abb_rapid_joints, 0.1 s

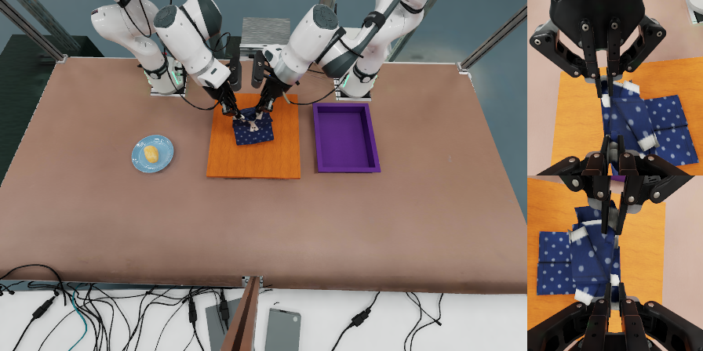R joints 16 -7 32 -134 26 149 -67, 375 -77 276, 13 39 -91, 98 7 17, 12. L joints 30 3 -82 -125 -19 148 55, 363 4 295, 6 -47 -88, -100 4 -9, 12. Camera 838 29 932, -32 -1 -95, -2 100 0
T_ROB_R: MoveAbsJ [15.5,-7.4,32.2,-134.4,25.6,149.4,-67.0], vmax, fine, tool0;
T_ROB_R: g_MoveTo 11.7;
T_ROB_L: MoveAbsJ [30.4,3.2,-82.1,-125.1,-18.7,147.9,54.6], vmax, fine, tool0;
T_ROB_L: g_MoveTo 12.0;

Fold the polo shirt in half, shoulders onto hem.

T_ROB_R: MoveAbsJ [17.4,-16.4,38.5,-148.8,25.5,166.8,-63.2], vmax, fine, tool0;
T_ROB_R: g_MoveTo 0.2;
T_ROB_L: MoveAbsJ [18.8,-18.9,-76.8,-138.4,-31.7,161.5,58.8], vmax, fine, tool0;
T_ROB_L: g_MoveTo 0.2;
